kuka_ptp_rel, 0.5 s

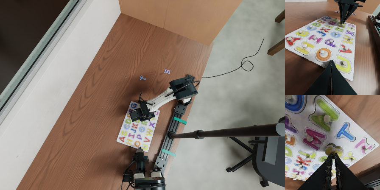R joints 45 103 56 -44 -1 95, 205 -48 32, -2 -1 -100, -77 -64 2, 8. L joints 26 94 8 -12 62 89, 155 165 19, 34 -81 -47, -88 -45 14, 0. Camera 166 119 1115, 11 -27 -96, -92 -39 0

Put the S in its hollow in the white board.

R: PTP_REL {A1 0.03, A2 1.74, A3 0.02, A4 1.89, A5 0.35, A6 -0.29}
R: GRIP(0.0)
L: PTP_REL {A1 0.01, A2 -0.07, A3 -0.07, A4 0.09, A5 0.01, A6 0.00}
